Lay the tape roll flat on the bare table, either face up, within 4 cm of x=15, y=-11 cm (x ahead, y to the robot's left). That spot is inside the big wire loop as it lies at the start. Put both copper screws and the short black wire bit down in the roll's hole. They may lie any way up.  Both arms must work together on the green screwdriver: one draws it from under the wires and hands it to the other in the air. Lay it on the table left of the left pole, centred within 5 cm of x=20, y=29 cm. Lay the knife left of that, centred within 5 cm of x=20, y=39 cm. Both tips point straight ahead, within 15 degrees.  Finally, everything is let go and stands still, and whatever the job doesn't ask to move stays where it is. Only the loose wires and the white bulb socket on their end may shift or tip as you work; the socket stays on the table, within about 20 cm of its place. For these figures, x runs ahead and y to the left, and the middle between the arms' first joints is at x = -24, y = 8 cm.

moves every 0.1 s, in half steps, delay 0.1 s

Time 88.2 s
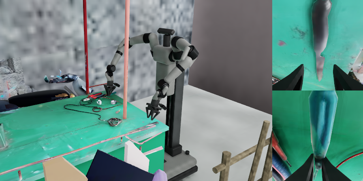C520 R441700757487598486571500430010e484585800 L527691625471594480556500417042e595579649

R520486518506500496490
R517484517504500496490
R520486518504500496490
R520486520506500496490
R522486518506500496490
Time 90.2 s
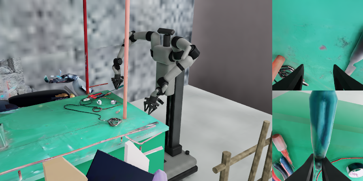C520 R457687768489599489572500430010e495572813 L523687642464593500558523421042e597578649

R505490484492498501490 L490490527510498505500
R508490479490498499490 L488490531510498505500
R510488479490498499490 L486490529510498505500
R510488479490498499490 L484490529512498505500
R510488479490498499490 L484490527513498507500
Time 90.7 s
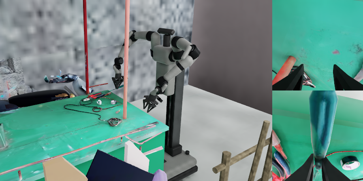C520 R459685764489598483572496431010e497571814 L521686648461592507558531424042e598578649

R507492487492498499490 L490492523508500505500
R511494483492498497490 L490494523508500503500
R514496475491498493490 L488492523508498505500
R518496468489498491490 L484492529511498507500
R518496468489498491490 L482492532511498507500
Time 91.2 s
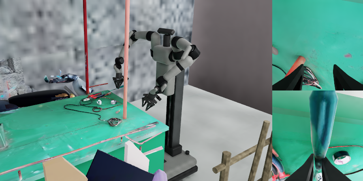C520 R461684761491597477572490431010e498571815 L518684654457589513557538427042e598578649

R515496465489498491490 L484492527510498505500
R517496463489496491490 L482490528510498505500
R514496469491496493490 L484492523508498505500
R514496469491498493490 L484492525508500505500
R515494465489498493490 L482492528508500505500
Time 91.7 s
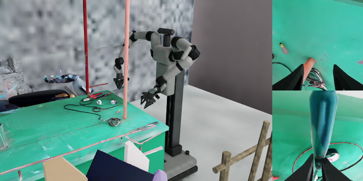C520 R465683755497595470572481433010e496572814 L516682659454587519557545431042e598579649

R517494463487496491490 L480492530509498507500
R517494465487496491490 L478492532511498507500
R515496465489498491490 L478492532511500507500
R515496465489498491490 L478492530509500507500
R514496469491498493490 L480492528508500505500
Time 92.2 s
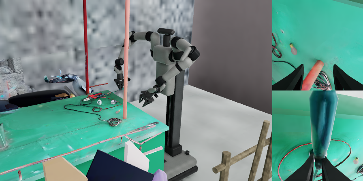C520 R469683748504593463571471435010e495573812 L512681665450583523556552435042e597580648

R512496471491498493490 L480494528508500505500
R514494469489498493490 L476492528509500507500
R515494465487496493490 L476492532509500507500
R517496467489496491490 L476492532509498507500
R519496464489498491490 L476492532509498507500
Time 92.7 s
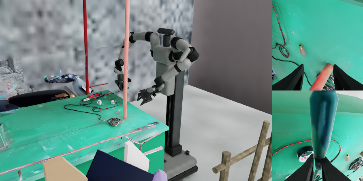C520 R472682742509590457569463438010e493575811 L508680670446580527554558439042e596582648

R515494465489498491490 L476492532509500507500
R512494471491498493490 L480492526506500506500
R514494469489498493490e492518503 L478492526506500506500
R516494469489498491490e492520503 L476492526509498507500
R522498472489496489490 L474492530509500507500
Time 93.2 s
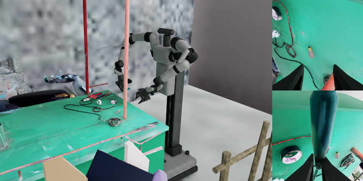C520 R475681734515585449568454443010e490578810 L504679675442576530552563443042e594584647

R520500476491498491490 L476494532509500507500
R518498472491498491490 L474492532509498507500
R515494467489498491490 L476492532509498507500
R512494469489498493490 L480492526506500506500e482504499
R512496471491498493490 L480492526506500506500e482504499
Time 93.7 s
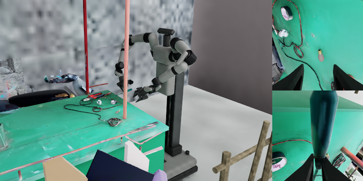C520 R480681729522580444565445447010e489581809 L500678682438571533550569447042e592586646

R514494471489498493490 L478492528507500507500
R513494467489498493490e492526501 L478494524509498507500
R515494467489498491490e492530503 L480496528508500505500
R520498474491496491490 L478496528506500506500
R521504484493496491490 L476492524507498507500
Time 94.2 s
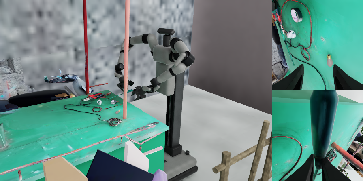C520 R482680721526574438562438452010e487585808 L496677687434566536547573451042e589589646

R516498479491496491490 L480492524509498507500
R511496481494498494490 L487494519506500504500
R505496484496498496490 L487494517504500504500
R507496483494500496490 L485492517504500504500
R508496479494498494490e496524506 L484492521506500506500
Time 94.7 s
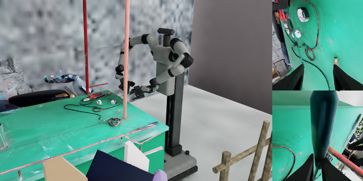C520 R486681719531570436559433455010e486588807 L493676690432563537545577454042e587591646

R509496481494498494490e497526508 L484492521506500506500
R513498487496498494490 L487494519504500504500
R510506497498500494490 L487494517504500504500
R507500491 L487494515
R507498489496498496490 L489494515504500504500
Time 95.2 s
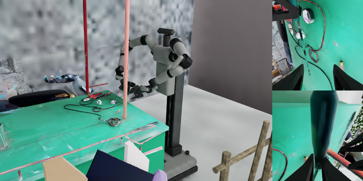C520 R487680715533567433557429458010e485592807 L490676693430560539543579456042e585593646

R505496490 L489494513
R507496485496498496490e498522506 L489494515504500504500
R505494486494498496490e501524508 L487494515504500504500
R511500493 L489494515504500504500
R510506501500500496490 L489492513e502516498
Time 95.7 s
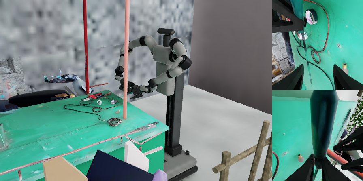C520 R487679711534563431556427461010e484595807 L489675695429558539542580458042e584594646

R507500493498498496490 L489492513504500504500e502516498
R507498491 L493498515
R507498489496498496490 L497502508502500502500
R509498487496498494490e500524506 L495500508
R507496489496498496490e501524508 L494500506
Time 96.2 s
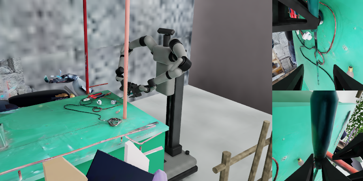C520 R489680711536562430555425462010e484597807 L487674697427556540541582460042e584597645

R508500497 L494498506
R502504506 L496498504
R500502504 L498500504
L498500504
hold
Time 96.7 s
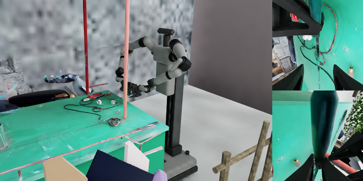C520 R490679710537560429554424464010e484600808 L486674697427555540541582461042e584597645

hold
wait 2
L489510507
L479516512
L477518512
L481514508
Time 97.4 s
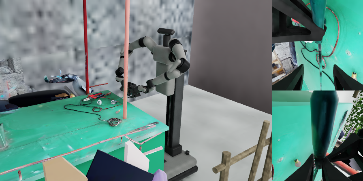C520 R490680710537560430554424463010e484599808 L484676700427555542540583461042e581600646

L484512503
L488510503
L490510501
L490510501
L490508499
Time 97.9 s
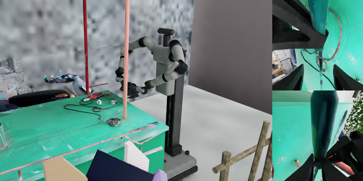C520 R490680710537560430554424463010e484600808 L481678702427555542540583461042e578603646

L490508499
L490508499
L494506496
L498502494
L500502494
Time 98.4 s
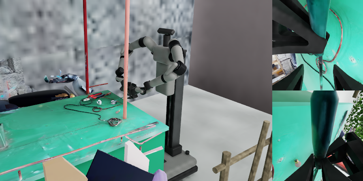C520 R490680710537560430554424463010e484600808 L479679703427555542540583461042e577605647

L498502494
L500502494
L500502494
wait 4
L500500500502500500460
L500500500502500500460
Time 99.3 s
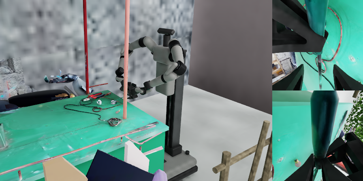C520 R490680710537560430554424463010e484600808 L479679702427555541540583461035e577605647

L500500502502500500473
L500498504502500500494
L500496506
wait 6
R500500500500500500526
R500500500500500500526
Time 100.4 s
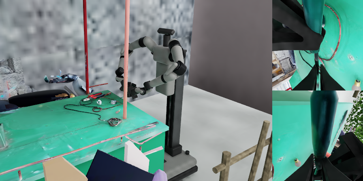C520 R490679710537560430554424463012e484599808 L479680702427555541541583461005e577605647

R500500500500500500521
hold
hold
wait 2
R495492508
R491484515
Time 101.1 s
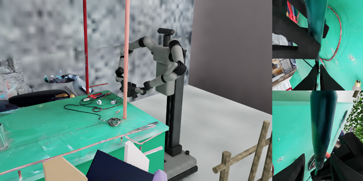C520 R490679710537561430554424463034e484599808 L479680702427555541541583461004e577605647

R490480521
R488478521
R488476521
R487476519e510490521
R489474513e510492521
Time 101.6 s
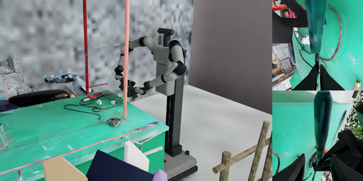C520 R487675715537561430554424463034e486595811 L479680702427555541541583461004e577605647

R491476513
R501480516
R495472510
R495468508
R493468509
